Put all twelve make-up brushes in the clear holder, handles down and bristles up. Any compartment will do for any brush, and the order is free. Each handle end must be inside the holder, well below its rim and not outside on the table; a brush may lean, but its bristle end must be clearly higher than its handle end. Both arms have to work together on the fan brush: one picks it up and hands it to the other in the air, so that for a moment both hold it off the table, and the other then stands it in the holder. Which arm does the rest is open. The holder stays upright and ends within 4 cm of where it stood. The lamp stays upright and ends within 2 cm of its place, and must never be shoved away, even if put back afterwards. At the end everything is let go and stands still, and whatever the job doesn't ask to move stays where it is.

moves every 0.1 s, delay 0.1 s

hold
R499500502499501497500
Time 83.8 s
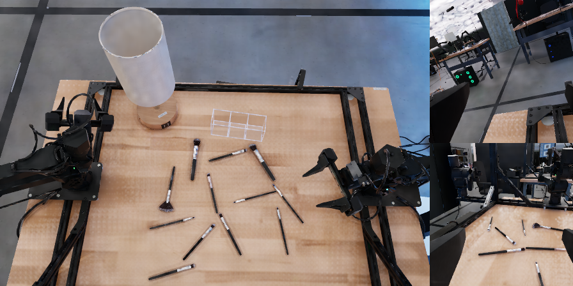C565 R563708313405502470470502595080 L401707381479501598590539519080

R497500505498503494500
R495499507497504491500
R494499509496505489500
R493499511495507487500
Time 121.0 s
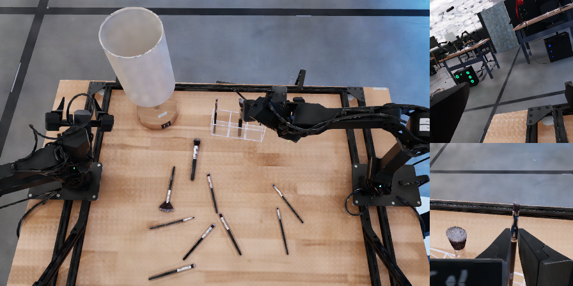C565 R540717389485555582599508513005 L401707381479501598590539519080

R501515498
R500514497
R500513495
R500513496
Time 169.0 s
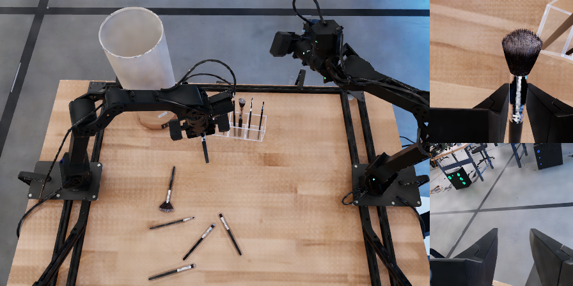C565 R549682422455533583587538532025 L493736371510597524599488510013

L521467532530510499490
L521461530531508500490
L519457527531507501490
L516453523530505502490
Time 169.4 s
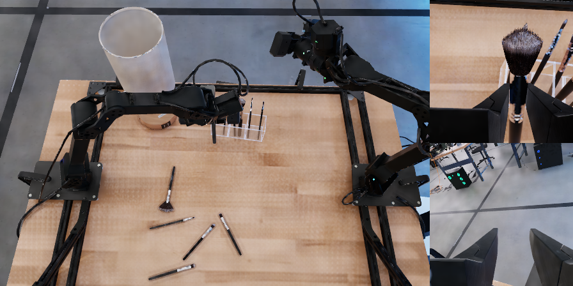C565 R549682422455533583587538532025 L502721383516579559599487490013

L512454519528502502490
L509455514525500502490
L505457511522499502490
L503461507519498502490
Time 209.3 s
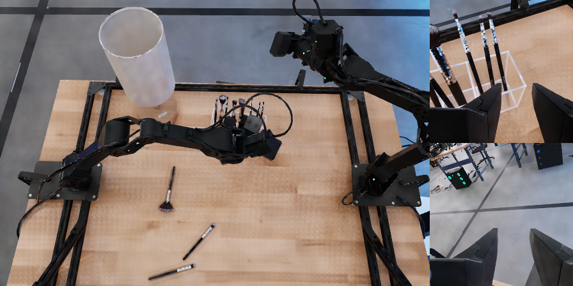C565 R549682422455533583587538532025 L535728364543562565585496448025

L489538435476514516500
L480537431474513518500
L471533429473511520500
L465527428473509521500
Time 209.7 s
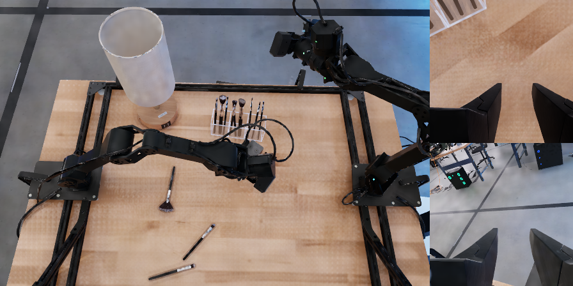C565 R549682422455533583587538532025 L527744335531591527575494434025

L460520431475507522500
L456513435476505522500
L455506441478503522500
L457500448481501521500
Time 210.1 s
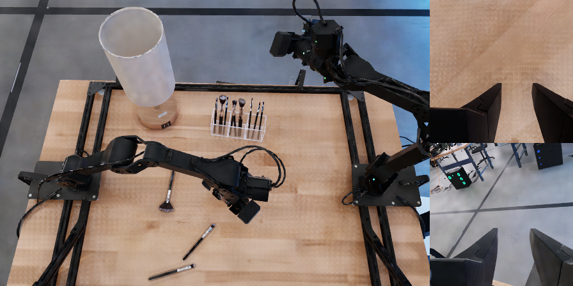C565 R549682422455533583587538532025 L510749309502600494573494432025

L462496457485499519500
L469495466488499516500
L477495476491499512500
L486496486494499507500
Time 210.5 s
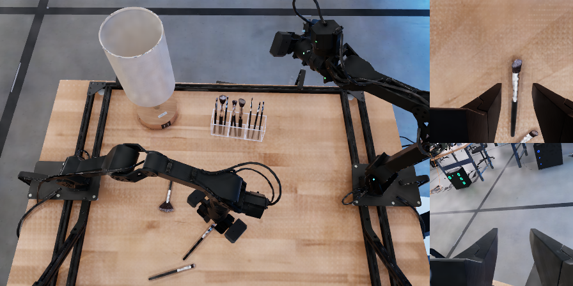C565 R549682422455533583587538532025 L497747295480595477575500433025

L494498494498499503500
L499500498
hold
hold
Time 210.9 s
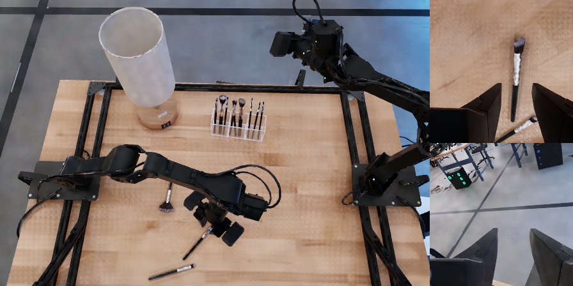C565 R549682422455533583587538532025 L496747294478594475575500434025

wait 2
L500505500
L500510499
L499513499
L501513500
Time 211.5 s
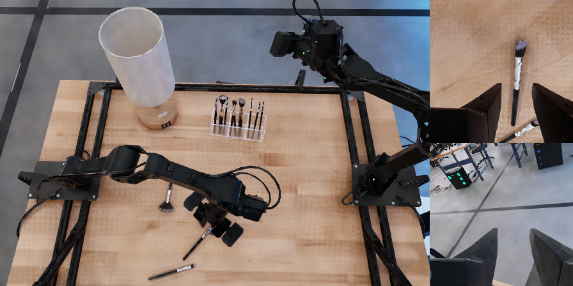C565 R549682422455533583587538532025 L496749293478594475575500434025

L500513500
L500512500
L500508500
L500505500
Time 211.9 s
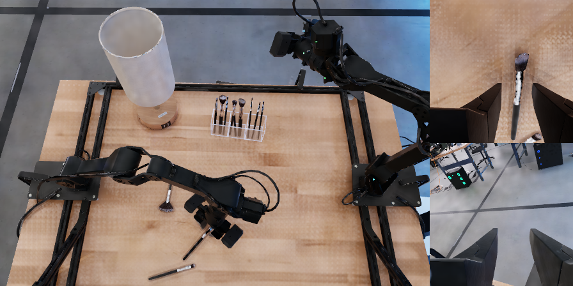C565 R549682422455533583587538532025 L496754293478594475575500434025

L500505500
L500504500500500500475
L500502500500500500475
L500502501500500500486
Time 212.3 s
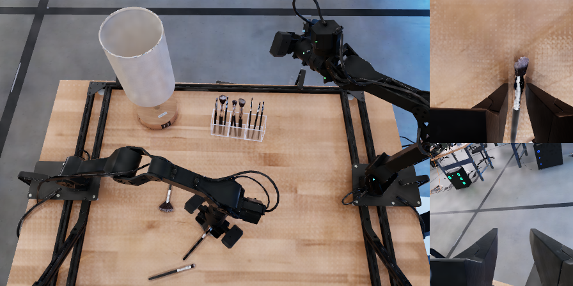C565 R549682422455533583587538532025 L496755293478594475575500434007

L500501501500500500494
L499502500500501500494
L499502500500500500494
L499495501
L500489500
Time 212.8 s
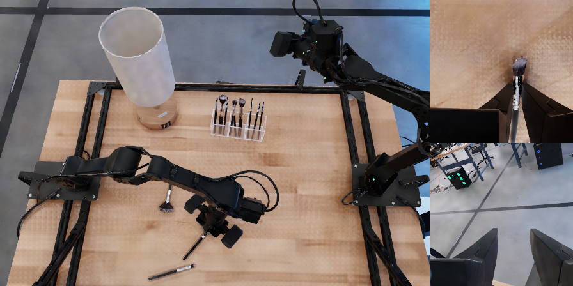C565 R549682422455533583587538532025 L496755293479594475575499434007

L500486500
L500484500
L500483500
L500483500
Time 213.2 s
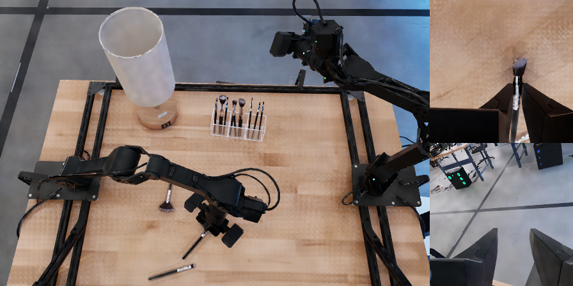C565 R549682422455533583587538532025 L496750293478594475575500434007

L501489499
L501495499
L500498500
hold
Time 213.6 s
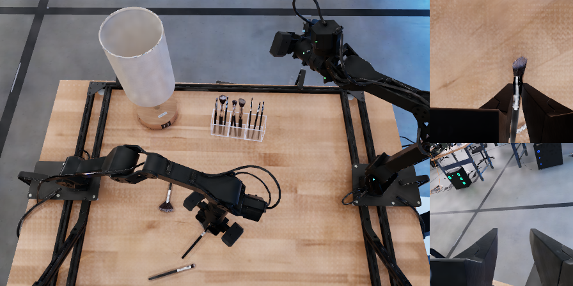C565 R549682422455533583587538532025 L496747294478594475575501434007

L501498499
L501498499
hold
hold
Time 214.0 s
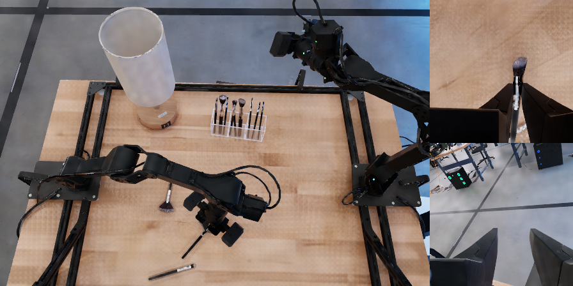C565 R549682422455533583587538532025 L496747293478594475575500434007

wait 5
L504500505501500498494
L512498516504500494494
L525495533508499488494
L536491550512498482494
L543484565517497478494
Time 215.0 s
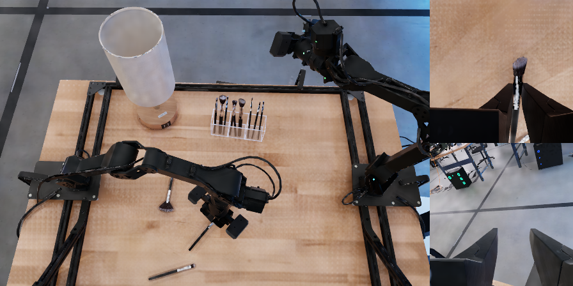C565 R549682422455533583587538532025 L504745305493598484576495435007

L545476580521495477494
L543467591525492476494
L536458599527489476494
L526450602529487478494
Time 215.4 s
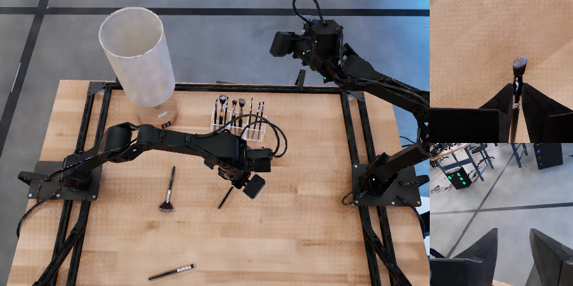C565 R549682422455533583587538532025 L522733339526595517579489439007

L514446600528485482494
L503444594527484485494
L494446582524484487494
L488452567520485490494
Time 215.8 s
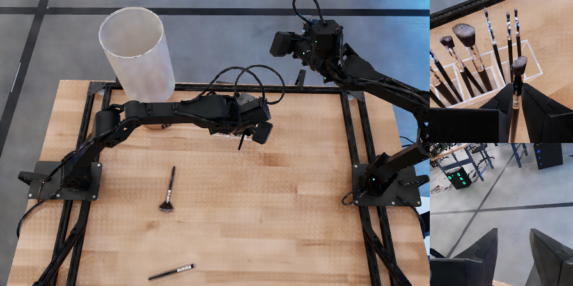C565 R549682422455533583587538532025 L526712377538574556588490453007

L487464549515488493494
L491479528509493496494
L496491511504498499494
hold
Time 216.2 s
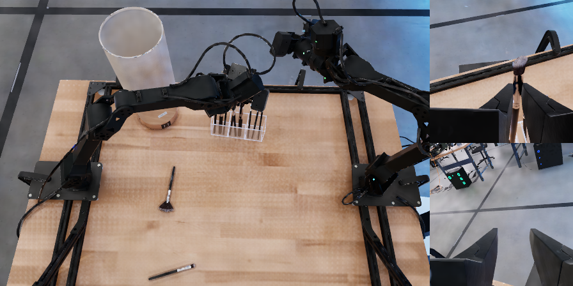C565 R549682422455533583587538532025 L522702390536562569592490461007

hold
hold
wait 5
L500506500
L500510500
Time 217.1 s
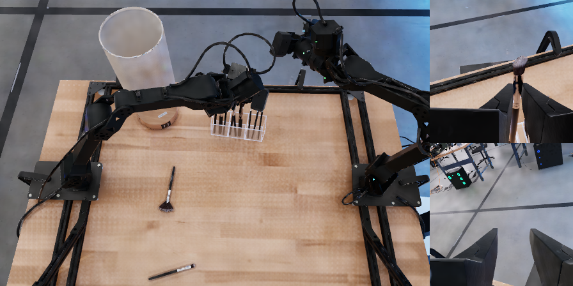C565 R549682422455533583587538532025 L522702391536562569592491461007

L501513500
L501512499
L501512498
L500512499
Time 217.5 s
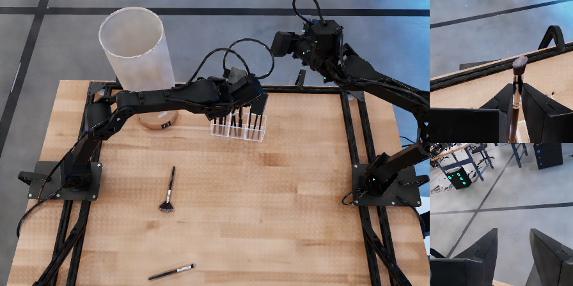C565 R549682422455533583587538532025 L522708390536563569591491460007

L500511499
L500512498
L500512498
L501512498
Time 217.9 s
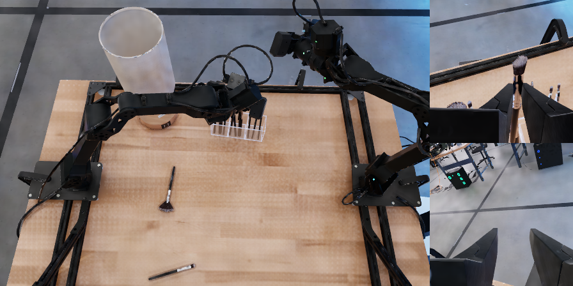C565 R549682422455533583587538532025 L522713390536563569591492460007

L501512497
L500512496
L500512496
L500513495
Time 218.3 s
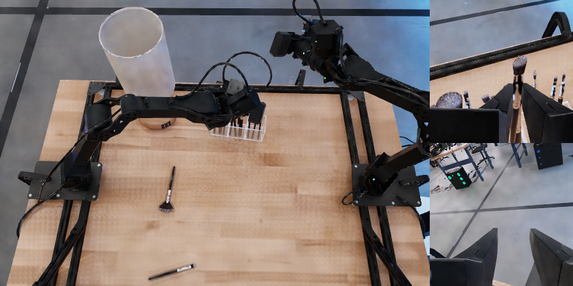C565 R549682422455533583587538532025 L522718388536563569591492460007

L499512496
L500511496
L500507498
L500505497
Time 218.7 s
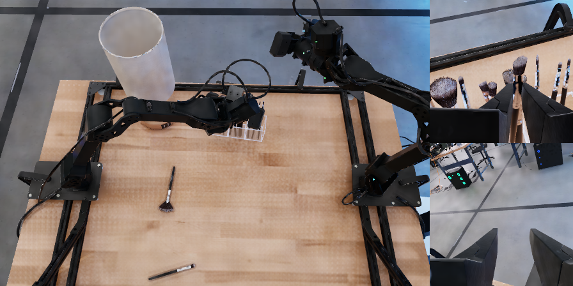C565 R549682422455533583587538532025 L522722387536562569591491460007

L500506497
L501504499500500499515
L501501499500500499515
L500500499500500500512
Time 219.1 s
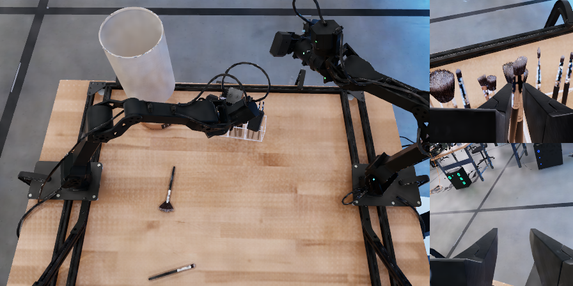C565 R549682422455533583587538532025 L522724386536562569591491460014

hold
hold
hold
hold
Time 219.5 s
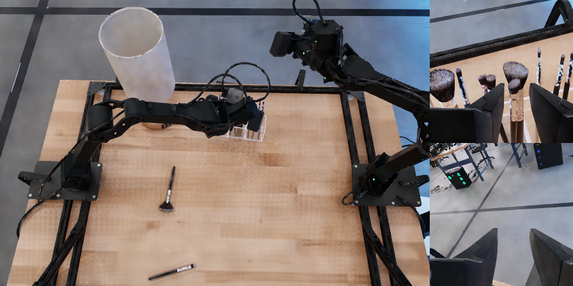C565 R549682422455533583587538532025 L522724386536562569591491460021

L499495497
L497491494
L497488492500500500505
L497489492500500500505
L496488493
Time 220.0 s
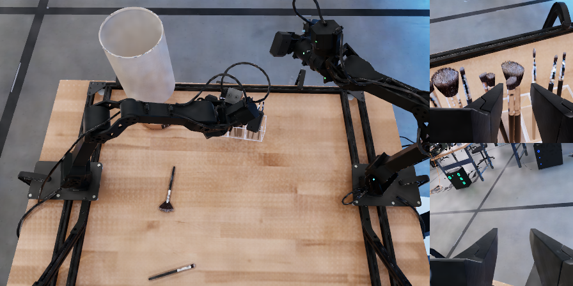C565 R549682422455533583587538532025 L521720383536562569591491460025

L496488492
L498494495
L499498499
hold
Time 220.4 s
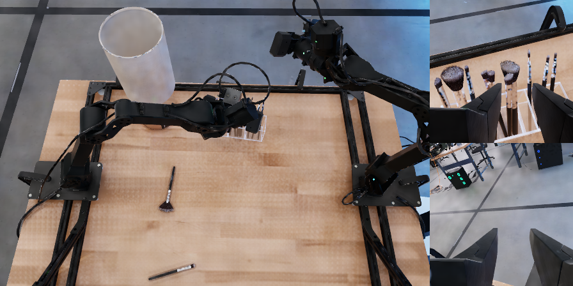C565 R549682422455533583587538532025 L520717381536562569591491460025

hold
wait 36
L502503494499501501500
L509511476495507504500
L514523451490514509500
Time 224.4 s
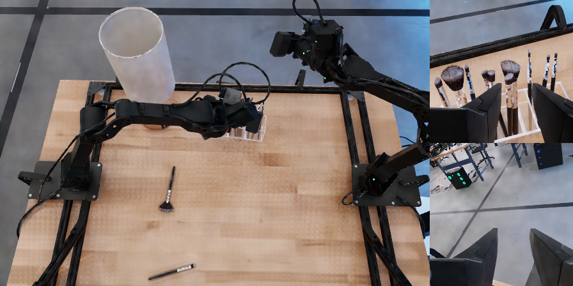C565 R549682422455533583587538532025 L520717380537563568591492459025

L515534426485521514500
L510540405482525518500
L499543390480527522500
L484543380479528525500
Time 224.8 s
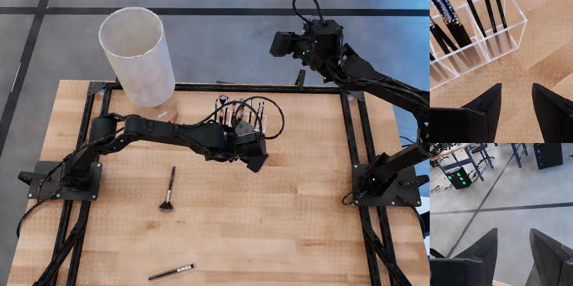C565 R549682422455533583587538532025 L524733343536586537574498432025

L466539378479528528500
L451532381480526530500
L440524391482523531500
L434516405485519529500
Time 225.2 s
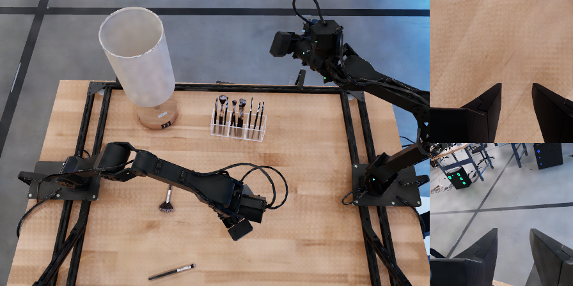C565 R549682422455533583587538532025 L506745295504600502545500411025

L434509421488516527500
L441504440491512523500
L454500457494508518500
L472499476497504511500
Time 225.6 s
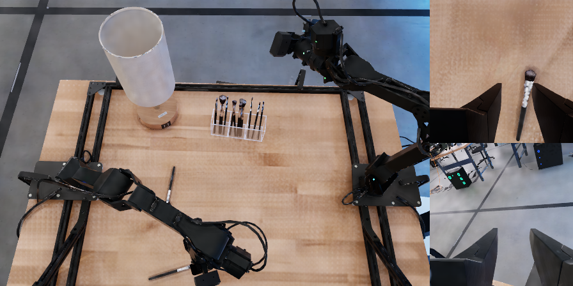C565 R549682422455533583587538532025 L482747270471595491529500404025

L489500491499502504500
hold
hold
hold
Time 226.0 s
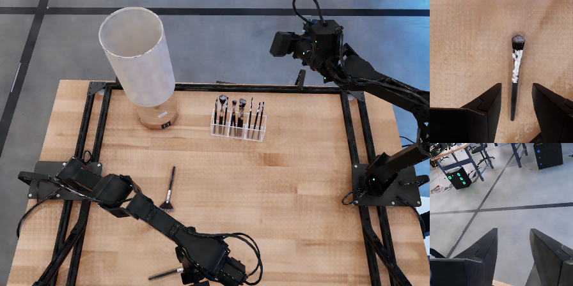C565 R549682422455533583587538532025 L480747267468594491528500404025

hold
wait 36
L501505500
L501510499
L500513499
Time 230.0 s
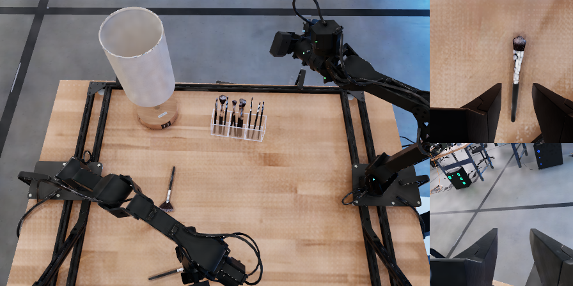C565 R549682422455533583587538532025 L480749268468594491527500404025

L500513499
L500513500
L501512500
L501507500
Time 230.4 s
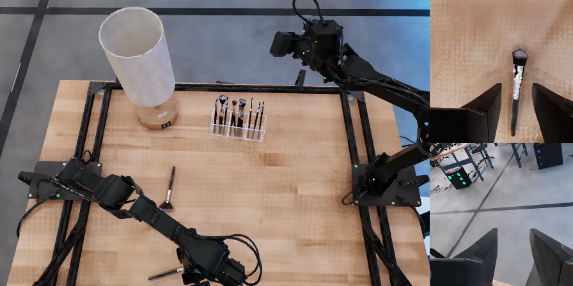C565 R549682422455533583587538532025 L480753267468594491527500404025

L500505500
L501506500
L500504500500500500475
L501502500500500500475
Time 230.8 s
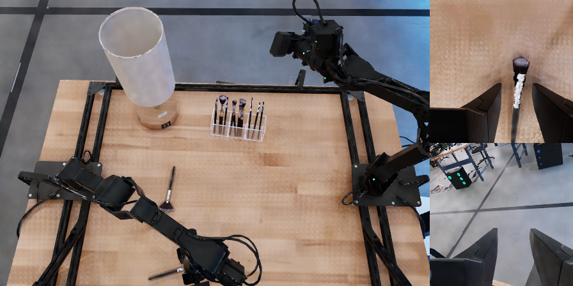C565 R549682422455533583587538532025 L480755267468594491528500404014

L500502500500500500486
L500501500500500500493
L500502501500500500493
L500502500500500500493
